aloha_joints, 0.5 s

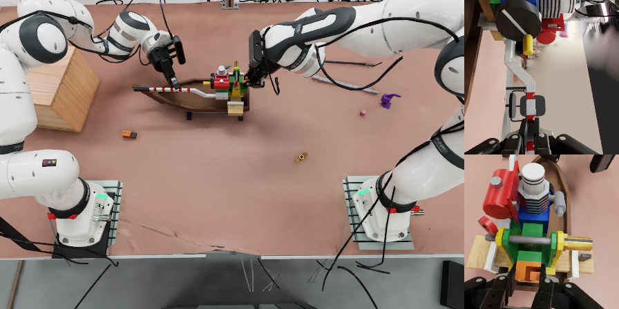R joints 23 13 23 -129 55 159 -94, 410 -54 167, 2 57 -82, 100 -3 1, 29. L joints 8 58 -29 -86 -36 71 47, 379 197 179, -88 -47 1, 2 -1 100, 12. Camera -225 8 1027, 37 -1 -93, -2 -100 0
[0.133, 1.015, -0.498, -1.500, -0.625, 1.237, 0.823, 0.14, 0.402, 0.229, 0.410, -2.255, 0.957, 2.771, -1.632, 0.33]

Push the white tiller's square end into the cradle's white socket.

[0.107, 1.037, -0.506, -1.471, -0.640, 1.249, 0.805, 0.00, 0.402, 0.229, 0.410, -2.256, 0.958, 2.771, -1.633, 0.00]
